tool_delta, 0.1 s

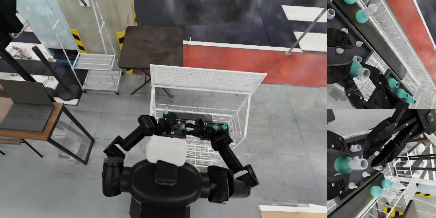R 170 1232 541, -71 59 40, 49 0 87, 37. L 124 1205 554, 53 73 43, 63 1 -78, 25. Camera 1335, 1 87 50, 100 -2 0

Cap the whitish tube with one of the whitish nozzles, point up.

R500500500500500500463 L488496514501499497499
